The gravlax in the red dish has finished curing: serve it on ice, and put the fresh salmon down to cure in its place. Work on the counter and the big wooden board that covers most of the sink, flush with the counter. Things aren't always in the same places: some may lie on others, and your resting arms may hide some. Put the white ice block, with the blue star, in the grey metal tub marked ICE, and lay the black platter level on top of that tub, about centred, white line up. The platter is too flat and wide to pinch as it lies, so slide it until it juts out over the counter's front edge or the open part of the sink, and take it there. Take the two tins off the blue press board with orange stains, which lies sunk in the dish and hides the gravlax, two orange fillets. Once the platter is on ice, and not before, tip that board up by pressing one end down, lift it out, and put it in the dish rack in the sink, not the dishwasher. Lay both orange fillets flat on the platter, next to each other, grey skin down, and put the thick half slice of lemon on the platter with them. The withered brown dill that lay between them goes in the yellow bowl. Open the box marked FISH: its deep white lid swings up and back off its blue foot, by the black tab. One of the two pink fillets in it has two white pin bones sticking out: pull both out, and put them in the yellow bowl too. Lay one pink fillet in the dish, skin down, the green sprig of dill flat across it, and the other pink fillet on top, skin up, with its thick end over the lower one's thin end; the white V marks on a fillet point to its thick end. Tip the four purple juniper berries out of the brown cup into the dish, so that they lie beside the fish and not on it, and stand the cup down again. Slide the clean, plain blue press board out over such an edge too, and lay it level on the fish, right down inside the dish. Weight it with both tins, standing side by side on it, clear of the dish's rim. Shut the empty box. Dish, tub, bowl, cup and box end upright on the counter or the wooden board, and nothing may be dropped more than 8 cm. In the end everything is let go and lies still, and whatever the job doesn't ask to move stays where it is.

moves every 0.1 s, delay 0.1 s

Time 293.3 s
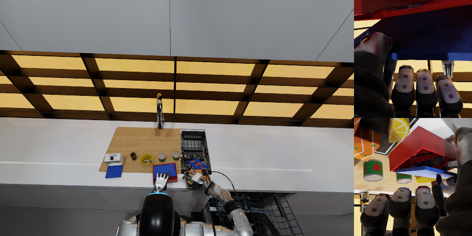C545 R523711327446584500556537426057e572677268 L492722341538558572512420558011e442729275

L501502499
L500503492499508500500
L500502486500516500500
L501499480500522499500
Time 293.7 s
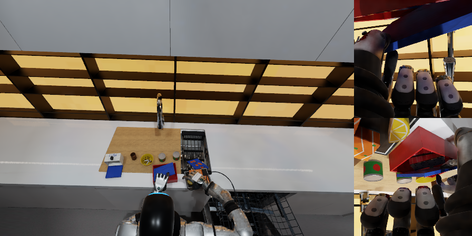C545 R523711327446584500556537426057e572677268 L492722340540558571515420558014e439727276

L503498479499524498500
L503497487499515498500
L503497494499507497500
L500485499498501499500
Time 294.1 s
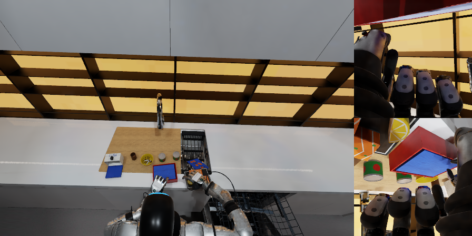C545 R523711327446584500556537426057e572677268 L492723334555559559528420553014e428721276

L496476501497500502500
L492480515493499507513
L489489529489498510513
L490499529489498509507
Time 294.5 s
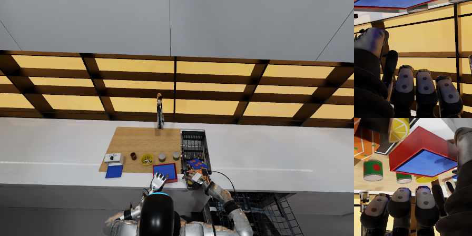C545 R523711327446584500556537426057e572677268 L491716337553564556532424557021e427719280

L488503531487498510514
L486505536486497512514
L487503533488497511508
L486504533487497510514
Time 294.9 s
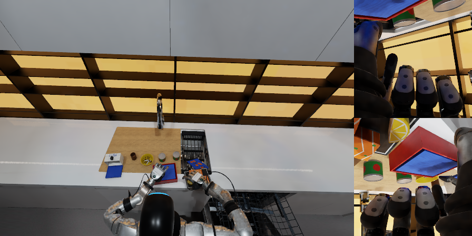C545 R523711327446584500556537426057e572677268 L488716348543578546541438567035e426712290

L484503537486497512513
L485501534489497510507
L484501534488496510515
L484501537487496511514
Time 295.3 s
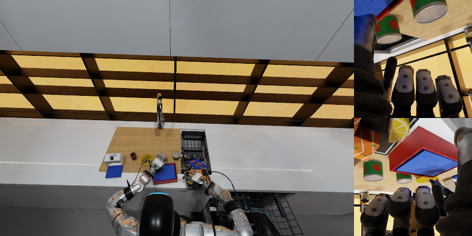C545 R523711327446584500556537426057e572677268 L485718360529590533548456576054e429705300

L486498533489497509507
L485503531488497509513
L486503530489497508512
L487501530490497508506
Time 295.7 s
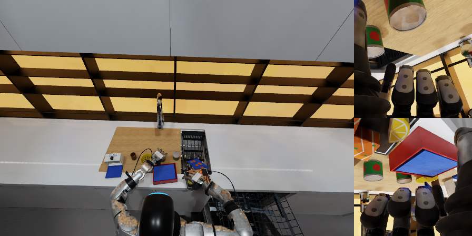C545 R523711327446584500556537426057e572677268 L482718370518596523552471580067e433699306

L487501522492497505500
L490505514495497503500
L493507509497498501500
L496506508
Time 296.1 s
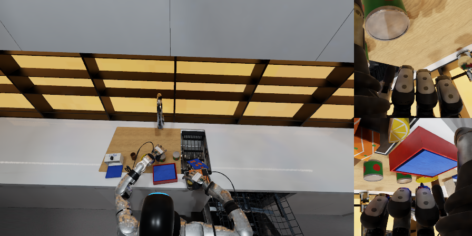C545 R523711327446584500556537426057e572677268 L480721376510599514553483583070e438695310

L496502508
L497500508
L497500507501498500500
L497501507
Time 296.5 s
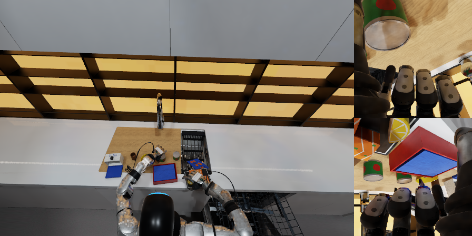C545 R523711327446584500556537426057e572677268 L479725377509599513553484583070e440695311

L496501507
L497498507
L497495505
L498494504
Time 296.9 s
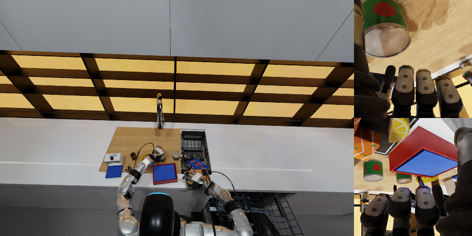C545 R523711327446584500556537426057e572677268 L479727378508599512553485584070e441696311

L498493504
L498493504
L498493504
L498493504
L498493504
L498493504
L498493504
L498493504
L498494503
L499496502
